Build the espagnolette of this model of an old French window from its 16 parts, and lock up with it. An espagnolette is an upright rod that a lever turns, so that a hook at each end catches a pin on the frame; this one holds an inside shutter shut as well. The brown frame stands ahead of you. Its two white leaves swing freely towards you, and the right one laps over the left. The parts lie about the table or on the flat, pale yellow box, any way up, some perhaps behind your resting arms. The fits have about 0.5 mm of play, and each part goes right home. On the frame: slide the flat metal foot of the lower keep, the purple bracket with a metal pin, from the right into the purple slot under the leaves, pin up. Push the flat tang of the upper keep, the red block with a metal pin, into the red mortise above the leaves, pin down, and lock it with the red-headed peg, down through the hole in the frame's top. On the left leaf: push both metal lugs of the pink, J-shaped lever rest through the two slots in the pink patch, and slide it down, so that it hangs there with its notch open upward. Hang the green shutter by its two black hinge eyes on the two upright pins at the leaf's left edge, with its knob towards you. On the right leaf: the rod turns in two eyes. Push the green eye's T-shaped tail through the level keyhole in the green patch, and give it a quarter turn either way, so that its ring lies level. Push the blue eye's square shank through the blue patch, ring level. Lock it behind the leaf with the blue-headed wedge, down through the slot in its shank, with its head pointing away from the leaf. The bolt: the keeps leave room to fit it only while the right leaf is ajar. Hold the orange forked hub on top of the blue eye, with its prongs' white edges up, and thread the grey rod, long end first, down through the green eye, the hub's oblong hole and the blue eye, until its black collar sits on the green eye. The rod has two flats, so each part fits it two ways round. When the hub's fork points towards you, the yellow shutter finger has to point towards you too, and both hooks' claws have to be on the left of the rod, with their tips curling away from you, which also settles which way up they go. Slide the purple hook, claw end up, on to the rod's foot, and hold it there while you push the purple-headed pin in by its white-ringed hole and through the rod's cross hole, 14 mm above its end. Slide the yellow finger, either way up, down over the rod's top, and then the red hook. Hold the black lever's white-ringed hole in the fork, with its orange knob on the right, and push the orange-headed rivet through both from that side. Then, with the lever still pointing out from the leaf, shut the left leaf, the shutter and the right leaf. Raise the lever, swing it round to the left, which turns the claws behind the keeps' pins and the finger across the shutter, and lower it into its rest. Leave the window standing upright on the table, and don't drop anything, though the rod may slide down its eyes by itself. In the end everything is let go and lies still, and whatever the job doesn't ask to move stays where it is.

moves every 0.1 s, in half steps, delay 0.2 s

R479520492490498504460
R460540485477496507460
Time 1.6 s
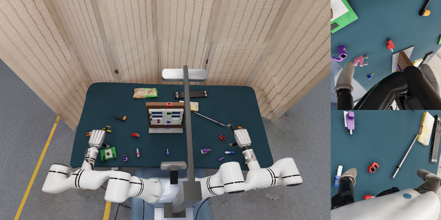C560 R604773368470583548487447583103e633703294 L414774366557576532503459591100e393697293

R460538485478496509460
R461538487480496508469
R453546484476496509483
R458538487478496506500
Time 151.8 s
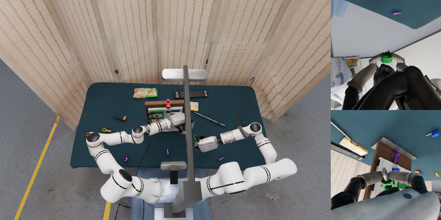C560 R551759355462566565423516439008e630714300 L538750366566552445573476564032e419713333

R490490507497508506495 L506496495493500495500
R490492507500508506495 L506496495495502494500
R493492504500506506495 L504496496496502496500
R497496503
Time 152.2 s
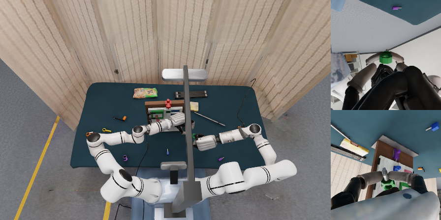C560 R549757356463566566419513442008e629715299 L539749366567548443572477565032e419713333

hold
hold
hold
hold
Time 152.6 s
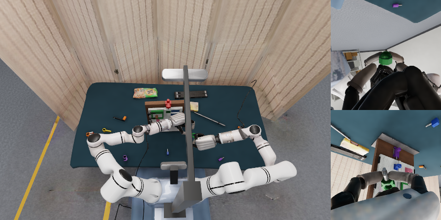C560 R549757357463565566418511444008e629715298 L539749365567546442572477565032e419715333

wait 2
L509506492
L516510485
L516512482500498500500
L512510486
L509510489
L507510493
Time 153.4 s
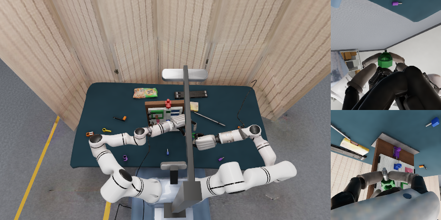C560 R549756357463565566418511444008e629715298 L542750362568546442572477566032e421717333

L509508492
L509508492
L506506495
L506506495
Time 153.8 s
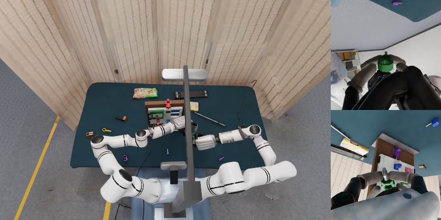C560 R549756357463565566418511444008e629715298 L543752361568546443571477566032e422719333

L506506495
L504504496501500501466
L503502497501500501466
L501502499501500501480
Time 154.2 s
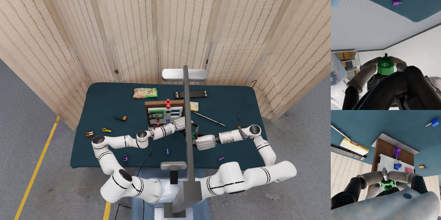C560 R549756357463565566418511444008e629715298 L544752361568546443571477566024e423720333

L500502497501502501480
L500500497501502501480
hold
hold
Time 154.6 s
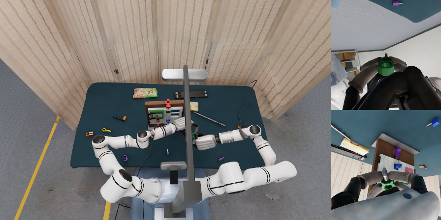C560 R549756357463565566418511444008e629715298 L544752361568546443571477566024e423720333

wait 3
R501502499501500499514
R500502500501500499514
R500500500500500500510
hold
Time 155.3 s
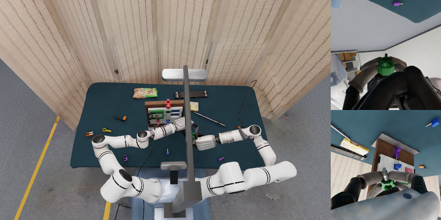C560 R549757357463565566418511444010e629715298 L544753360567547443572477566024e423720333

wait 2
R505488490
R509480481
R520466466
R528456456
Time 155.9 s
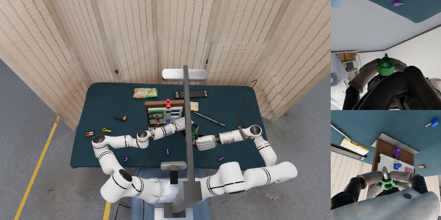C560 R549755356463565566418511444012e630714296 L544753360567547442572477566024e423720333

R518472470
R508492490
R501500499
hold
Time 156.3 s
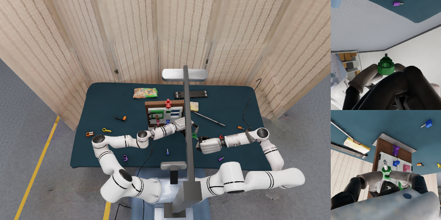C560 R553749349463565566418511444012e632710289 L544753360567547443572477566024e423720333

hold
R514502509493514504508 L495500507487490495490
R527502518485526511508 L489498515475480493490
R533504524485532513506 L485500519469476493490
R534504523485532513500 L485500519469476493490
R534506523484532515500 L485502519469476493490
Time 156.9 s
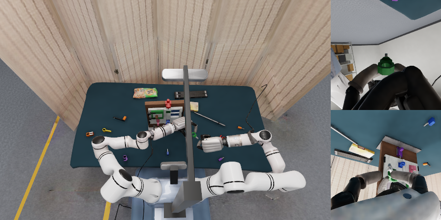C560 R557750352469568566411502455016e632711285 L543752362575535444564484575024e422721332

R533506524484532515500 L484502518469476493490
R530508524484534515500 L484500518471476492490
R531510523484534515500 L484502518471476492490
R531512523485532516500 L485502516471476492490
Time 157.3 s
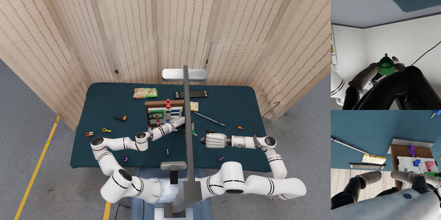C560 R563751356476573564404490475016e631713279 L541752365584521450551497586024e421722331

R533512524485532516500 L484502515471476492490
R533512524484532518500 L484502515472474490490
R533512524484532518500 L482504516472474490490
R533514524485532516500 L484504515471476489490
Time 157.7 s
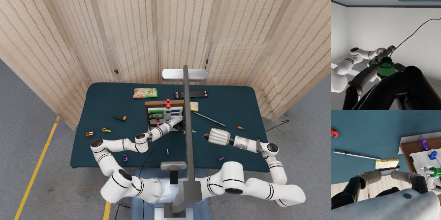C560 R569753361481577561403478499016e629716273 L538751369593506463536512592024e421725329

R534514526485532516500 L484504515471476489490
R534512523484532518500 L482504513472474490490
R534512523484530518500 L482502513472474490490
R534514523486530518500e483524481 L484504512472476487490
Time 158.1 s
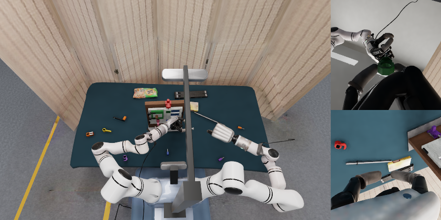C560 R576755366485582555408467524016e626718268 L535751372598492480521529593024e422728327

R534514523486532518500e480526481 L484504512472476487490
R538514524486532518500 L484506512474474489490
R536514524486530518500 L484504512474474489490
R537516523486532518500 L483504510474474489490
